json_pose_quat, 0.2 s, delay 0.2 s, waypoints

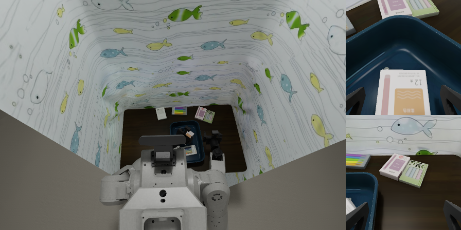R 423 -341 157, 93 0 -36, 1 -100 1, 89. L 457 -174 68, 62 -52 -60, -64 -77 0, 89. Camera -90 -28 1421, 47 -2 -88, -3 -100 1
{"right": {"position": [0.423, -0.341, 0.157], "rotation": [0.001, 0.824, 0.004, 0.567], "gripper": 0.089}, "left": {"position": [0.457, -0.174, 0.068], "rotation": [0.154, 0.840, -0.304, 0.423], "gripper": 0.089}}

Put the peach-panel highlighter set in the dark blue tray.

{"right": {"position": [0.424, -0.341, 0.159], "rotation": [0.002, 0.824, 0.005, 0.567]}, "left": {"position": [0.445, -0.160, 0.103], "rotation": [0.142, 0.842, -0.269, 0.447], "gripper": 0.090}}
